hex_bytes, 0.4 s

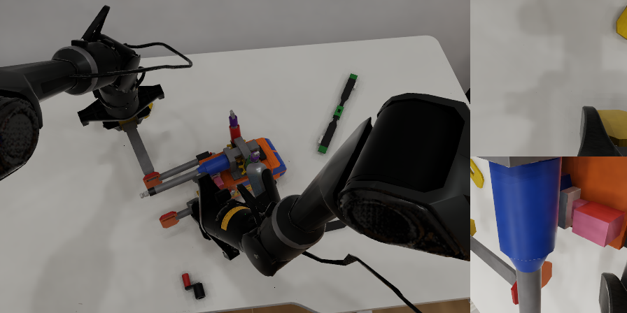R -63 651 289, -51 69 52, 32 71 -62, 12. L -201 634 459, -12 96 24, 90 1 43, 30. Camera 718, 0 86 51, 100 0 0

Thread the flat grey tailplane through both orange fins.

800800800800800800F827638017D9800800800CF2
